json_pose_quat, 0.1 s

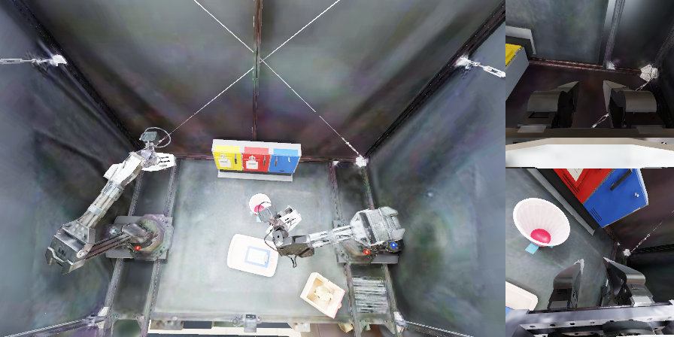R 101 -136 173, 77 -16 -61, 37 -67 64, 40. L 253 376 275, 38 -2 -92, -9 99 -6, 30. Camera -177 9 1139, 44 0 -90, 2 -100 1
{"right": {"position": [0.101, -0.136, 0.173], "rotation": [0.241, 0.838, 0.325, 0.367], "gripper": 0.040}, "left": {"position": [0.253, 0.376, 0.275], "rotation": [0.193, -0.051, 0.980, -0.021], "gripper": 0.030}}

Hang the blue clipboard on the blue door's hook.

{"right": {"position": [0.053, -0.143, 0.152], "rotation": [0.191, 0.911, 0.230, 0.285]}}
